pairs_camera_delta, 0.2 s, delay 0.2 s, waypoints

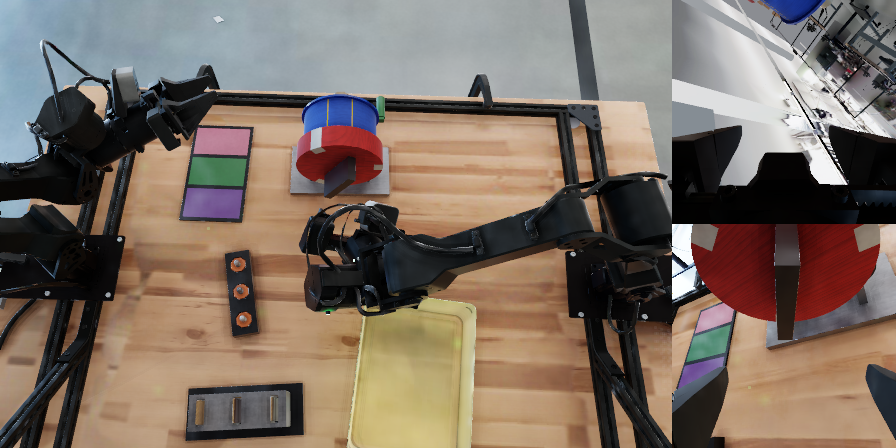R 15 -6 793, -29 -51 81, 89 17 43, 80. L -192 -201 736, 88 -48 3, -30 -50 81, 80. Camera 863, -1 -37 -93

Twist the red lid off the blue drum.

R: position x=+0 y=+0 z=-1 rotation rx=-0.2 ry=-0.1 rz=+0.1 | L: position x=+6 y=-4 z=+28 rotation rx=-7.9 ry=+1.7 rz=+4.4
